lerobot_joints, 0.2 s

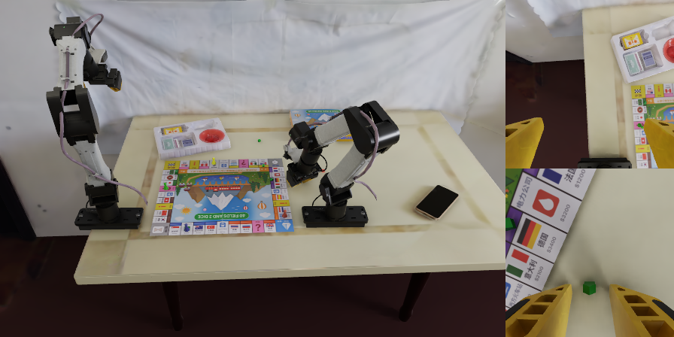R joints 28 64 19 -27 0 0, 175 -256 15, 29 16 -95, 47 -88 0, 34. L joints 12 76 99 -85 7 12, 270 389 329, 48 -1 -87, -3 -100 0, 94. Camera -917 -80 923, 79 -1 -61, -1 -100 0
{"right_j1.pos": 27.7, "right_j2.pos": 63.8, "right_j3.pos": 19.4, "right_j4.pos": -26.8, "right_j5.pos": 0.3, "right_j6.pos": -0.3, "right_grip.pos": 37, "left_j1.pos": 12.3, "left_j2.pos": 75.6, "left_j3.pos": 98.5, "left_j4.pos": -84.7, "left_j5.pos": 7.2, "left_j6.pos": 12.3, "left_grip.pos": 100}

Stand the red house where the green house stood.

{"right_j1.pos": 27.4, "right_j2.pos": 59.8, "right_j3.pos": 25.5, "right_j4.pos": -36.6, "right_j5.pos": 0.2, "right_j6.pos": -0.4, "right_grip.pos": 38, "left_j1.pos": 12.3, "left_j2.pos": 75.6, "left_j3.pos": 98.5, "left_j4.pos": -84.7, "left_j5.pos": 7.2, "left_j6.pos": 12.3, "left_grip.pos": 100}
